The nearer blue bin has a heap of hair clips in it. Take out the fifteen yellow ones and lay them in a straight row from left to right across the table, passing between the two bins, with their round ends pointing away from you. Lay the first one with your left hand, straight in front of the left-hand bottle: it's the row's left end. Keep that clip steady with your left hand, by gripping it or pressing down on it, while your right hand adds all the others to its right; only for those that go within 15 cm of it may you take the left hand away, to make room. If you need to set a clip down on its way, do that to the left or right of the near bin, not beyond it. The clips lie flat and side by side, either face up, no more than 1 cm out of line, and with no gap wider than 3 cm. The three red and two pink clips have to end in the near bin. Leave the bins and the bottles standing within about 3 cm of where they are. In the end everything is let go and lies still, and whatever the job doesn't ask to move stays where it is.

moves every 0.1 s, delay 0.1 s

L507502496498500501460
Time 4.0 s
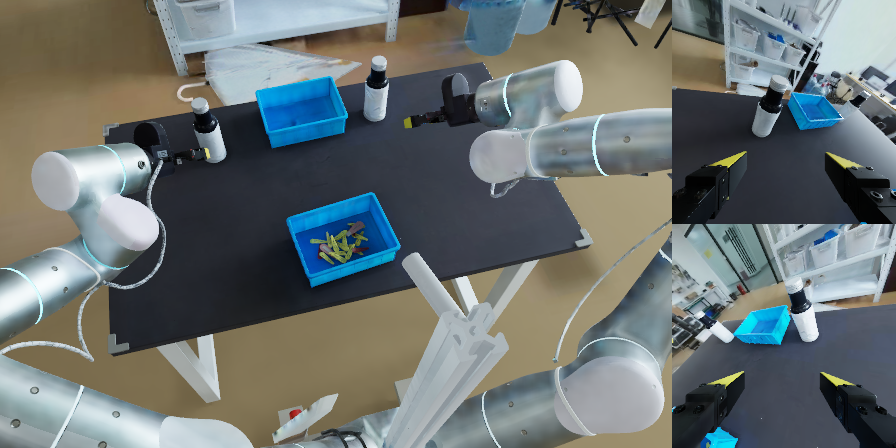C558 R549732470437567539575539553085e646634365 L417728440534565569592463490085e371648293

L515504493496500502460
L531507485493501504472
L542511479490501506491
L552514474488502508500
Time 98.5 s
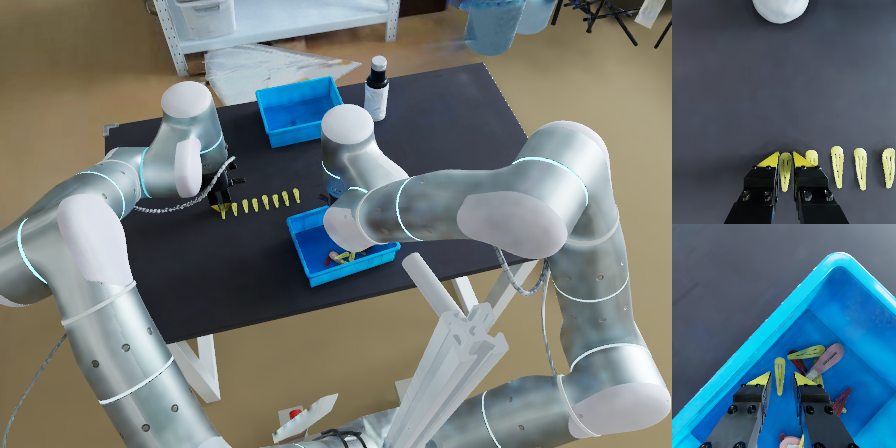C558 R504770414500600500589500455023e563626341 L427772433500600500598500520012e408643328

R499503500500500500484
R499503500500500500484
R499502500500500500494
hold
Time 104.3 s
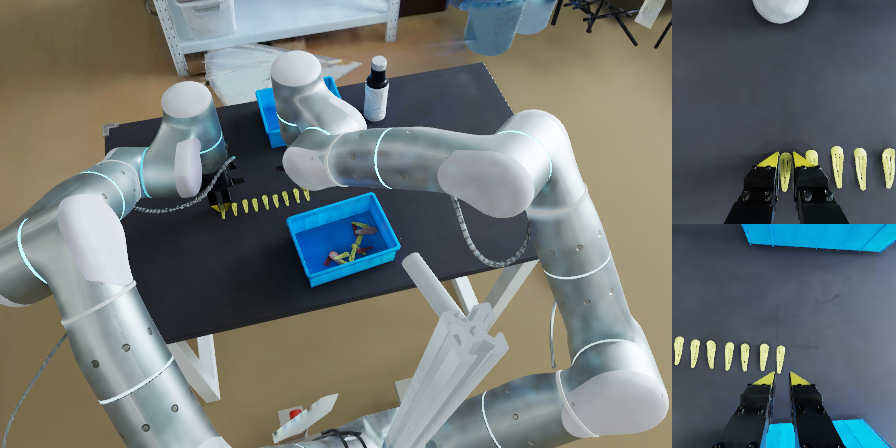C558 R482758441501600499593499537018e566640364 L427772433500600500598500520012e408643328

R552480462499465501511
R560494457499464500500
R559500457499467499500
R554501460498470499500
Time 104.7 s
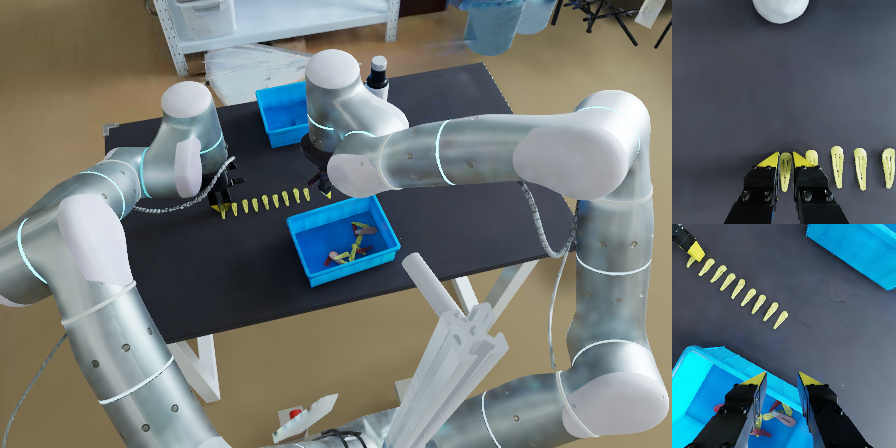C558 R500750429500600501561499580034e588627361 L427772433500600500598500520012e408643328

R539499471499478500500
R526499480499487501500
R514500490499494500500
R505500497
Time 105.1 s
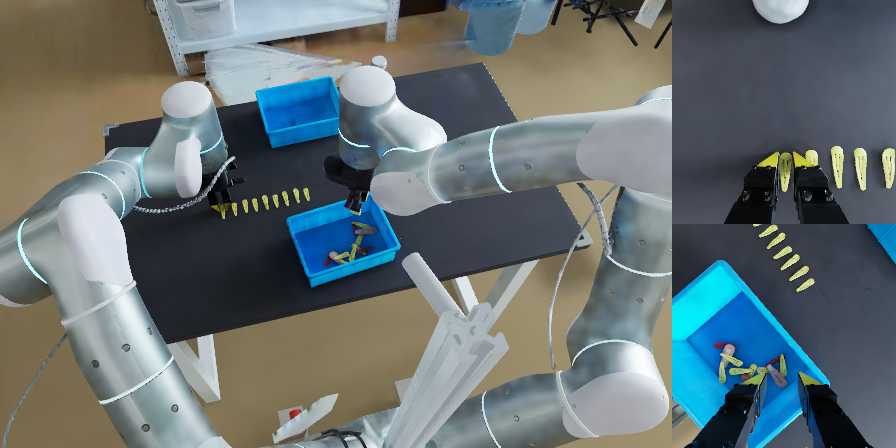C558 R514750418500600500535500594034e603622359 L427772433500600500598500520012e408643328

hold
hold
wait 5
R499508500500499500483
R498516498500498500483
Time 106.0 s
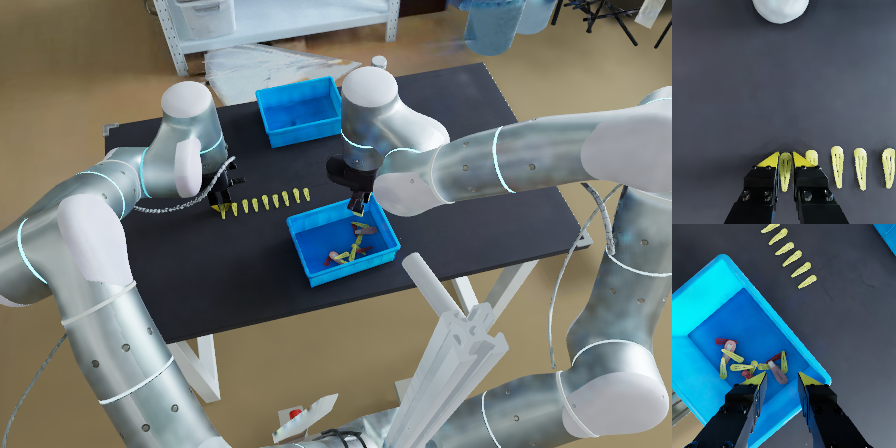C558 R514751418500600500535500594030e604623359 L427772433500600500598500520012e408643328

R497532498500497499491
R497544498500496499500
R501542500499498498500
R504533503
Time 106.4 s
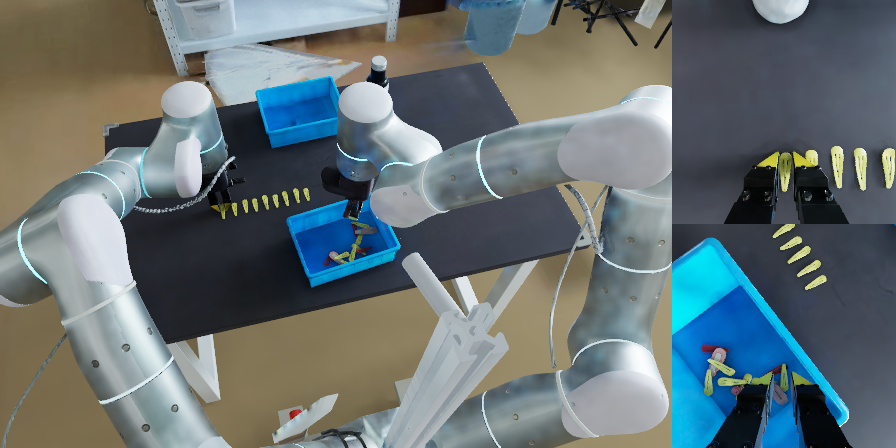C558 R512761419499600501530499595018e599625363 L427772433500600500598500520012e408643328

R501522504
R500516502
R501510500
R502507500
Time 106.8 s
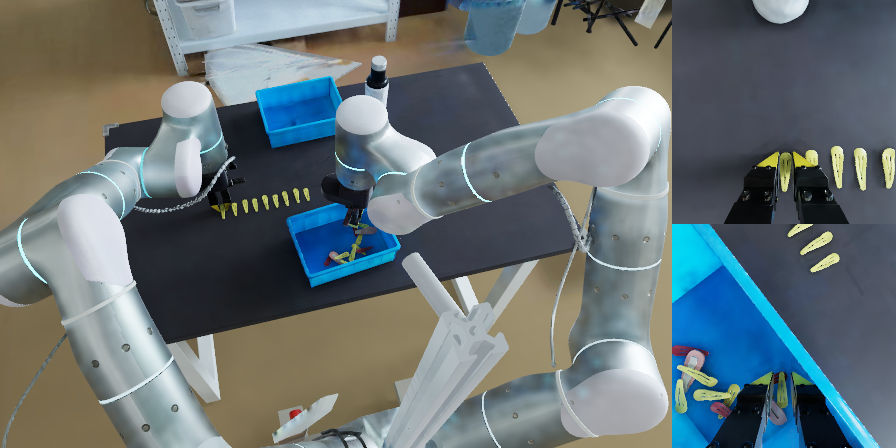C558 R512769419500600500530500595018e594629366 L427772433500600500598500520012e408643328

R502504500500500500489
R502503500500500500489
R502503499
R503503499
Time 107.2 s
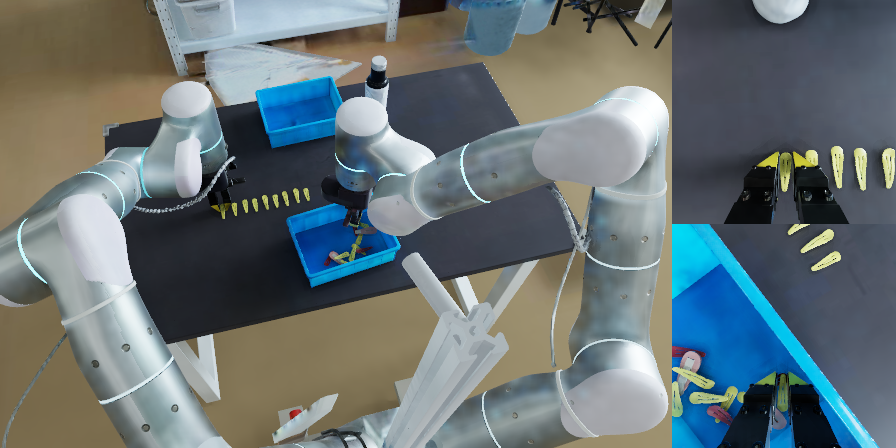C558 R511769420500600500530500595010e594629366 L427772433500600500598500520012e408643328

R503497498
R503491497
R502479496
R500470496
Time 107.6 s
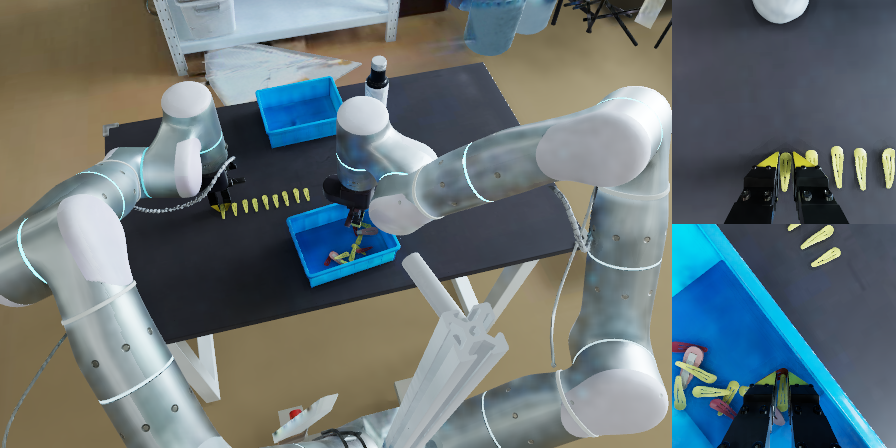C558 R513768419501600500530500595010e595628365 L427772433500600500598500520012e408643328

R497461498
R496458499
R494464501
R493473502
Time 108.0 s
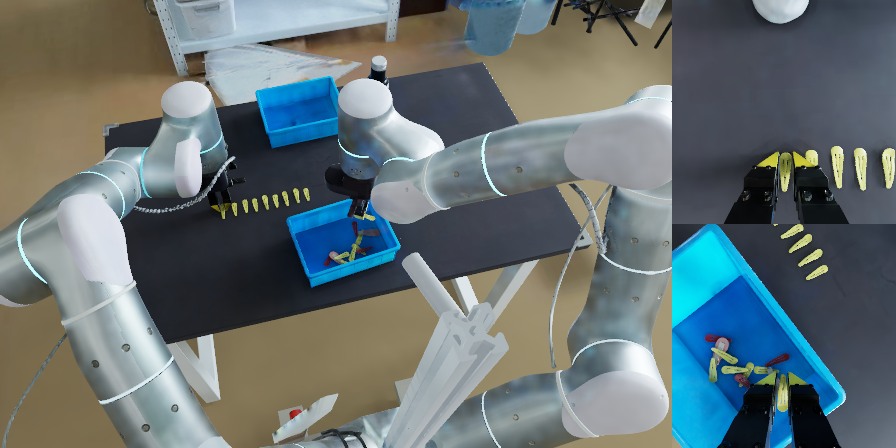C558 R514756418502600499530500595010e601624361 L427772433500600500598500520012e408643328

R496486501
R497493500
R498497499
R498498499
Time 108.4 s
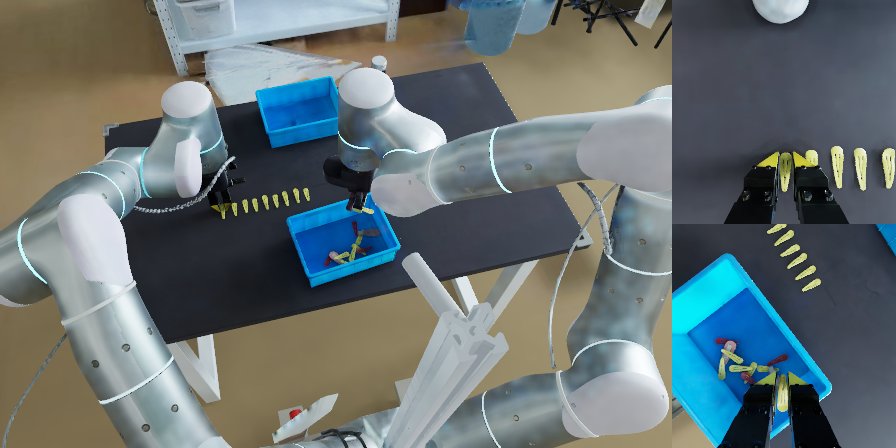C558 R513751418500600500530500595010e604623360 L427772433500600500598500520012e408643328

R498498499
R498498499
R499498500
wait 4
R497500503500494500500
R494500506500487500500
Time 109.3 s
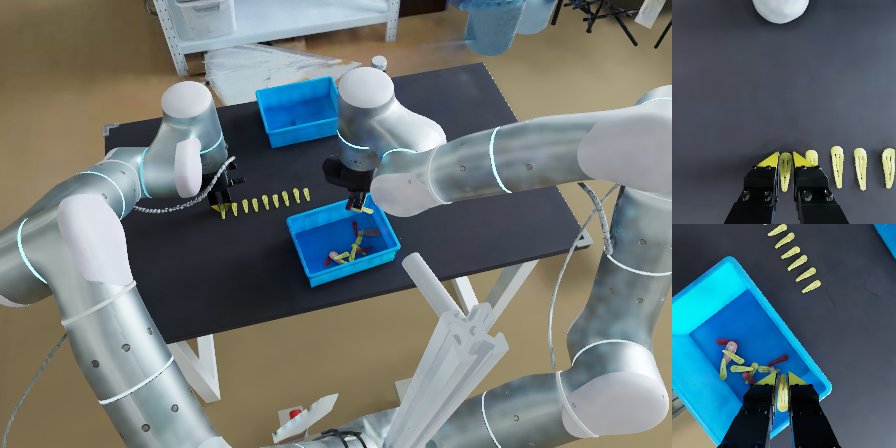C558 R513750418500600500528500596010e604623360 L427772433500600500598500520012e408643328

R487501512500476500500
R483503517500466500500
R478503521499460500500
R476503523499456500500
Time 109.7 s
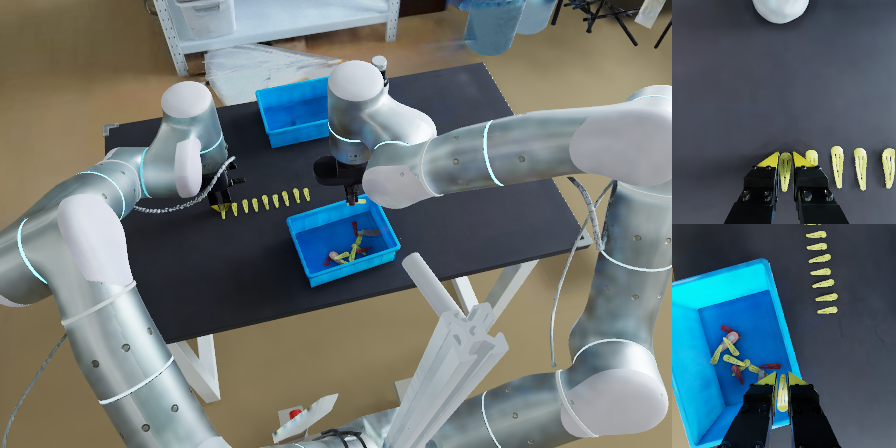C558 R508750423501600501484500599010e603627365 L427772433500600500598500520012e408643328

R473502525499455501500
R473503524499455501500
R473504525499456501500
R473504524499456501500
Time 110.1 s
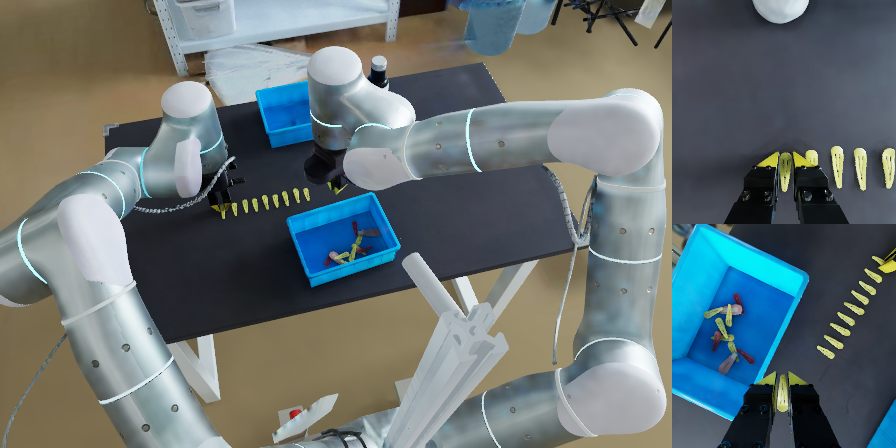C558 R499749433501600500423500563010e599636374 L427772433500600500598500520012e408643328

R474510523500455501500
R475516521500455501500
R484537512499462500500
R491553507499469500500
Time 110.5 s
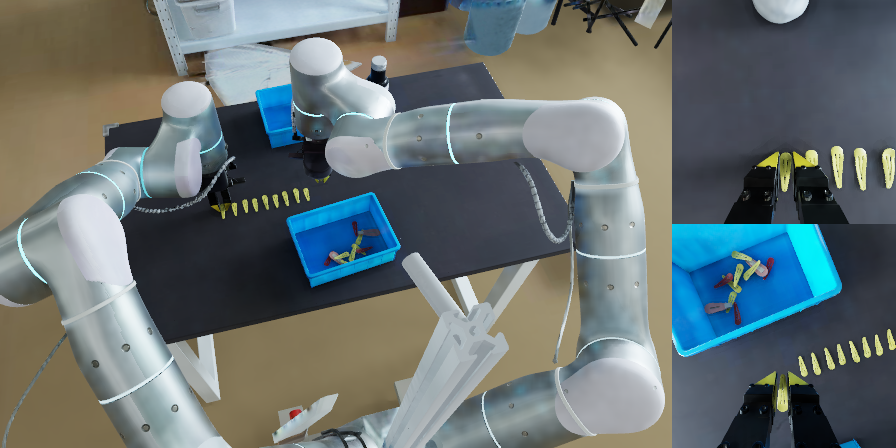C558 R489753442499600502400500498010e595646382 L427772433500600500598500520012e408643328

R500553500498483499500
R503544497498495498500
R502528498
R502520498
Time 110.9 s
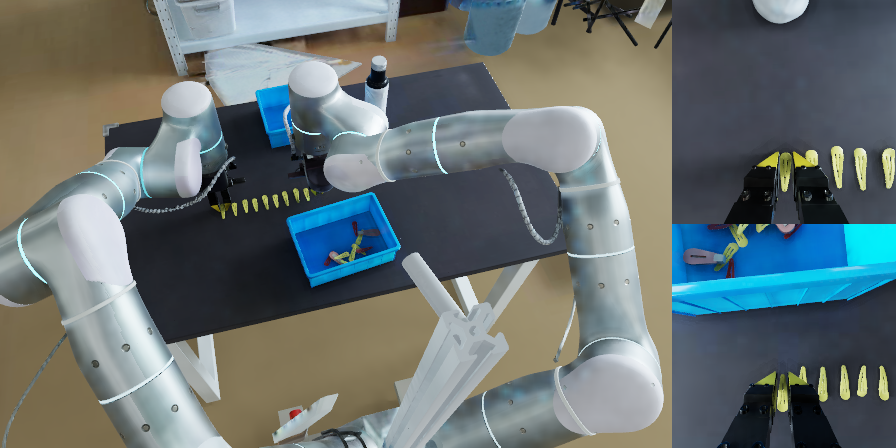C558 R487768443500600501403500476010e592655388 L427772433500600500598500520012e408643328

R502512499499500500505
R503507500499500500505
R502502500
R501499499
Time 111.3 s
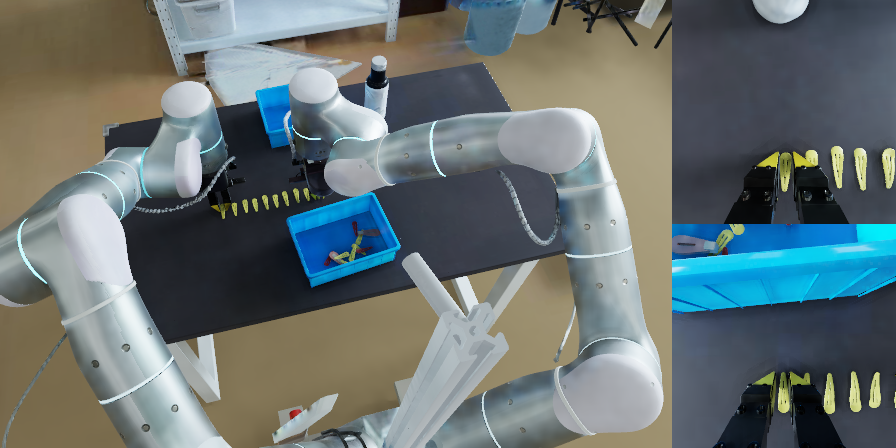C558 R488772443500600500403500476013e591656388 L427772433500600500598500520012e408643328

hold
hold
hold
hold
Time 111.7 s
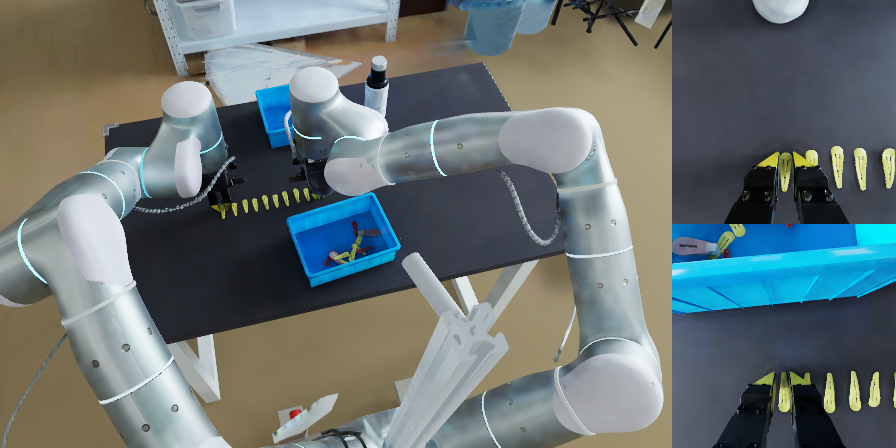C558 R488771443500600500403500476013e591656388 L427772433500600500598500520012e408643328

R500492499
R500483499
R499462500501503500500
R498447501501506501500
R510448486502512502521
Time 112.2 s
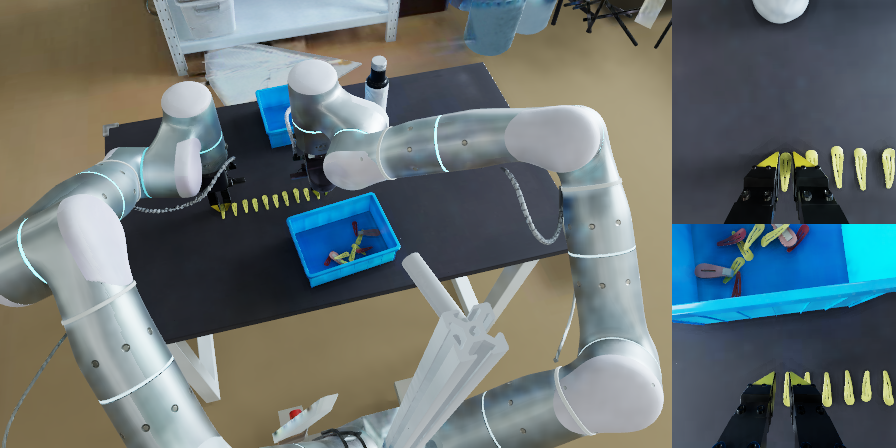C558 R489764441502600499402501479013e594652386 L427772433500600500598500520012e408643328

R526458468502518501521
R541480451500518500511
R546494447500518500500
R548502449500517499500
